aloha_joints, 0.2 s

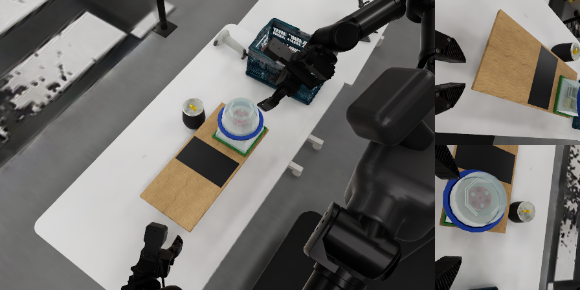R joints 91 -108 -82 -137 -129 22 -64, 407 -188 299, 52 8 -85, 14 -99 -1, 102. L joints -9 69 -28 -89 29 3 -55, 413 322 158, 22 -67 -71, -95 -31 0, 30. Camera 91 552 1332, 28 -42 -86, -83 -55 0
[-0.153, 1.209, -0.487, -1.558, 0.504, 0.045, -0.960, 0.29, 1.586, -1.890, -1.429, -2.389, -2.258, 0.382, -1.108, 1.00]

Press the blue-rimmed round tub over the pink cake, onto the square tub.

[-0.153, 1.209, -0.487, -1.558, 0.504, 0.045, -0.960, 0.29, 1.583, -1.889, -1.431, -2.387, -2.259, 0.384, -1.106, 1.00]
